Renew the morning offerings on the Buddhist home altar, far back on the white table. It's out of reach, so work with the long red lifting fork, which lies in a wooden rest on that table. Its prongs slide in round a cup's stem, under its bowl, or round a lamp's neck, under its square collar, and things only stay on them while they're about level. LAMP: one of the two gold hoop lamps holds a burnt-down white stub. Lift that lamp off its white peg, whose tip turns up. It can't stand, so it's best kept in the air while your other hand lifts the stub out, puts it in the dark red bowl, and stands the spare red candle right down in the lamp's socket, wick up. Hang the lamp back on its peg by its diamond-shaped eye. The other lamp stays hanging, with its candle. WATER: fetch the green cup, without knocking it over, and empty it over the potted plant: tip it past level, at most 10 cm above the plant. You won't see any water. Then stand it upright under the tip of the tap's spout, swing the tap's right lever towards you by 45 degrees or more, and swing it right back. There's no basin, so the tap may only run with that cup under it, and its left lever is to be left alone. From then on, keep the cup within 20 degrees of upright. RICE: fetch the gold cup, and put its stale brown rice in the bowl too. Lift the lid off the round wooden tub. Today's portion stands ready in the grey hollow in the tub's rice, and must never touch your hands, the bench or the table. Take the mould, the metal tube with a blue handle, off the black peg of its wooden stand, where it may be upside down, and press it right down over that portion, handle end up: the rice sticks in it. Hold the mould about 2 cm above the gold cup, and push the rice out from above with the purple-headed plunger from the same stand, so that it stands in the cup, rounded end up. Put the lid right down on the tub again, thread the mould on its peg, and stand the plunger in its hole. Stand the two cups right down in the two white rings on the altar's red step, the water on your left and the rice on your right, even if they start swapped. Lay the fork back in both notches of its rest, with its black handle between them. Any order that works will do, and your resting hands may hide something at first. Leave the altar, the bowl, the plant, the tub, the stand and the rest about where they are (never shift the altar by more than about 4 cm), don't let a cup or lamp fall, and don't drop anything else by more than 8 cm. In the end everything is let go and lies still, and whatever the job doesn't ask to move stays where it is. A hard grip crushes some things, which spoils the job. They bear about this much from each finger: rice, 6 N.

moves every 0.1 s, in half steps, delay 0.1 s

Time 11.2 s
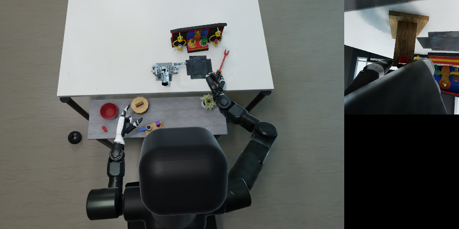C573 R561785390533549580406513531028e594737297 L454781339563472572434529569096e436779228

hold
hold
hold
hold
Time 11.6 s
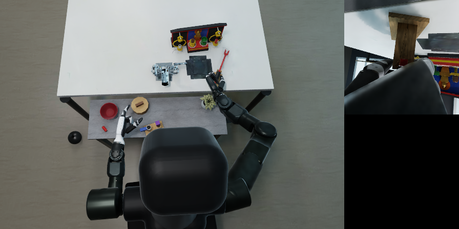C573 R560785391532549581405513530028e594737297 L454781339563472572434529569096e436779228

R502500499500500500472
R502500499500500500472
R500500500500500500486
R500500500500500500486
